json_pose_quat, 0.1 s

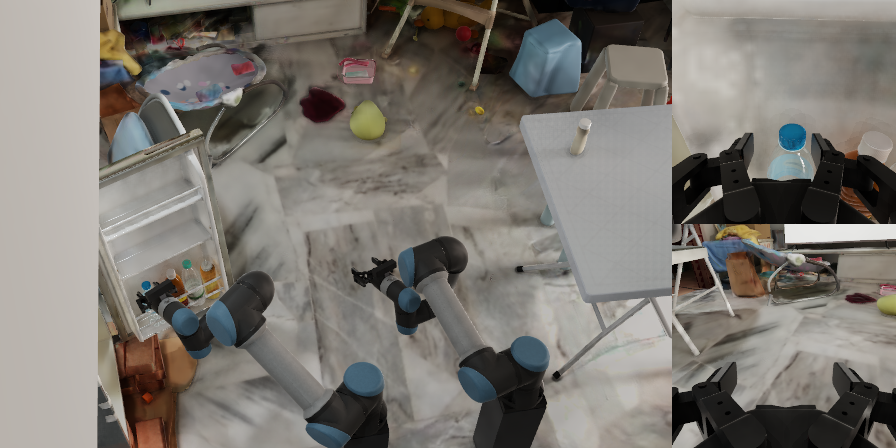R 667 112 325, 86 41 -29, 41 -91 -5, 85. L 536 873 525, 80 45 -39, 50 -87 2, 52. Camera -1178 539 2800, 64 -11 -76, -17 -98 0
{"right": {"position": [0.667, 0.112, 0.325], "rotation": [0.145, -0.788, -0.156, -0.577], "gripper": 0.085}, "left": {"position": [0.536, 0.873, 0.525], "rotation": [0.135, -0.805, -0.220, -0.535], "gripper": 0.052}}

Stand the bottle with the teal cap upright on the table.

{"left": {"position": [0.533, 0.874, 0.533], "rotation": [0.136, -0.803, -0.219, -0.537]}}
